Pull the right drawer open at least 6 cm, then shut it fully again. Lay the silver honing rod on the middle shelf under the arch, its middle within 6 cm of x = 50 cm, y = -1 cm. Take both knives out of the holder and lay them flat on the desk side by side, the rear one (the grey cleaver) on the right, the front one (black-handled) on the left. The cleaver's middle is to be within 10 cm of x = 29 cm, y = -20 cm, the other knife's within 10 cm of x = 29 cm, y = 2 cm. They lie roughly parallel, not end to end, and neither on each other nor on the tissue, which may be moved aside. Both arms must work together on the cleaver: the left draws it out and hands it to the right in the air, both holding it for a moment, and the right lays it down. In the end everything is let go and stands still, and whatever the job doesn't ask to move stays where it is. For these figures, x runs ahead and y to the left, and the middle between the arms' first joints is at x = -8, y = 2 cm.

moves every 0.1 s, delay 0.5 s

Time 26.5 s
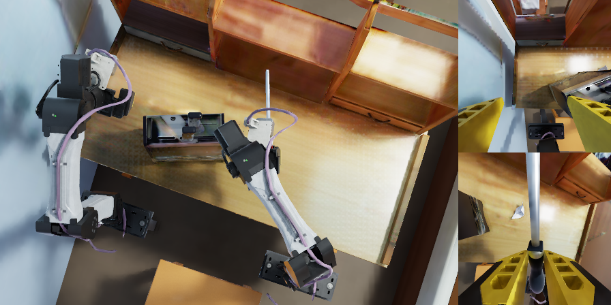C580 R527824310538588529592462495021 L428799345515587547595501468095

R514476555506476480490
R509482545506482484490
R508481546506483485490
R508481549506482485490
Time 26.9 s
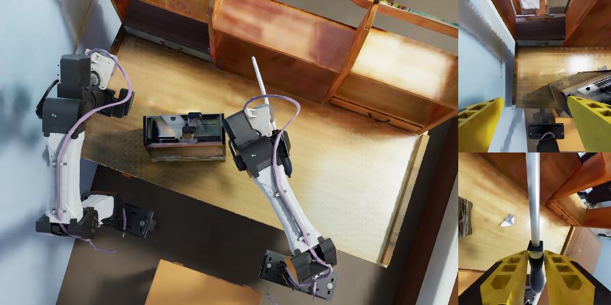C580 R532817319542581540584449516021 L428799345515587547595501468095

R508482545507486487490
R509481548507485487490
R507479551507483487490
R506480548507485489490
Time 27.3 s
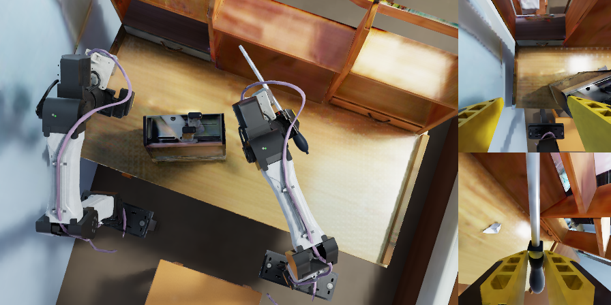C580 R536812330542575551572438532021 L428799345515587547595501468095

R506480550508484489490
R504479551508482488490
R502481548508484490490
R503479552508483490490
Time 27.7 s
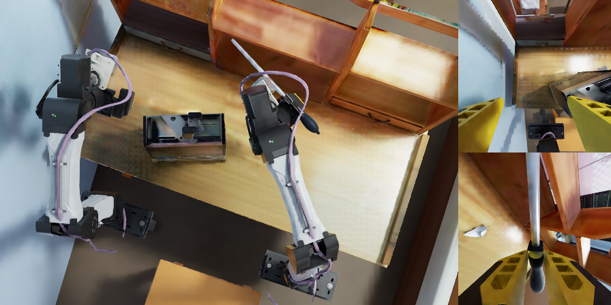C580 R540806341542569559556429543021 L428799345515587547595501468095

R504478554508482490490
R503481547508485492490
R504487548507486493490
R504492549506486493490
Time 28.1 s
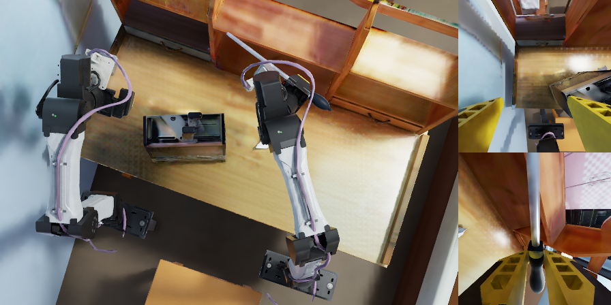C580 R543802351539564566542424550021 L428799345515587547595501468095

R504500551505489495490
R505507546504492497490
R503510539503494499490
R501508533504496500490
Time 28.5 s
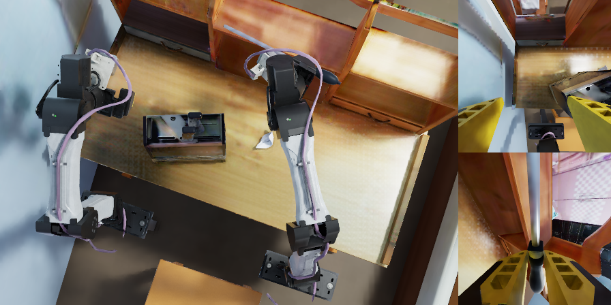C580 R545799360534562571530421554021 L428799345515587547595501468095

R501506527504498501490
R502505523504499501490
R502505521504499501490
R503505520503500501490
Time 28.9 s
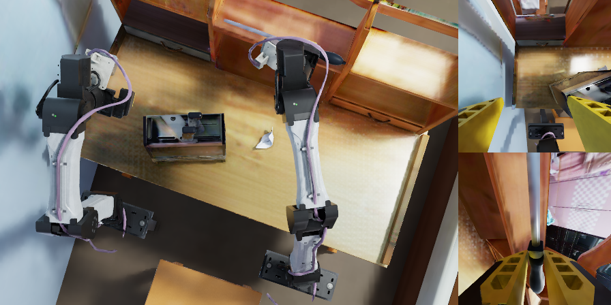C580 R547802371530562573522421558021 L428799345515587547595501468095

R503506520503500501490
R503506520503500501490
R502508519503500500490
R502506517503500500490
